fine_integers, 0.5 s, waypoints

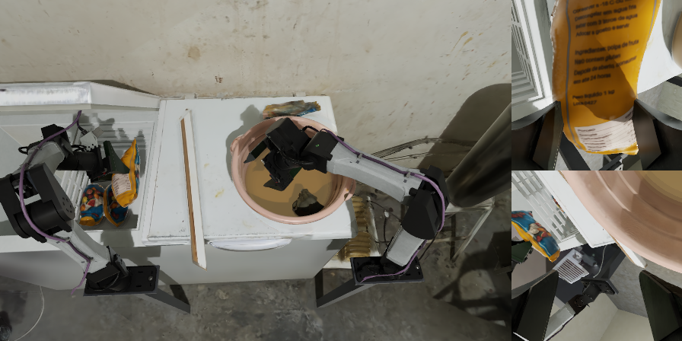R 257 -15 553, 36 44 -82, -56 -60 -57, 87. L 324 432 448, 37 -55 -75, 0 -81 59, 68. Camera -172 21 1338, 48 -3 -88, -4 -100 1
25738,-1460,55320,-23854,9220,-2491,8700,32375,43202,44762,24738,1532,4747,6783

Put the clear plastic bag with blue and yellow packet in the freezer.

23993,-9970,50511,-27741,13463,-1776,8700,33945,48180,38354,28053,1737,4906,2744
